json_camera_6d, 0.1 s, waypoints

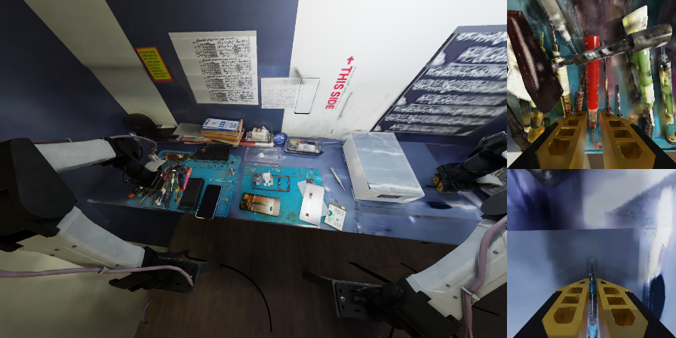R 725 67 550, 28 52 81, -14 85 -50, 6. L -413 75 615, 5 54 84, 98 15 -16, 13. Camera 554, -5 -53 -85
{"right": {"position": [0.725, 0.067, 0.550], "rotation": [0.952, -0.030, -0.306, -0.135, 0.853, -0.504], "gripper": 0.006}, "left": {"position": [-0.413, 0.075, 0.615], "rotation": [0.212, -0.828, 0.519, 0.976, 0.152, -0.156], "gripper": 0.013}}

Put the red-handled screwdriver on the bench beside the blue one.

{"right": {"position": [0.725, 0.065, 0.548], "rotation": [0.952, -0.036, -0.303, -0.127, 0.856, -0.501], "gripper": 0.028}, "left": {"position": [-0.413, 0.076, 0.617], "rotation": [0.217, -0.827, 0.518, 0.975, 0.152, -0.164], "gripper": 0.000}}
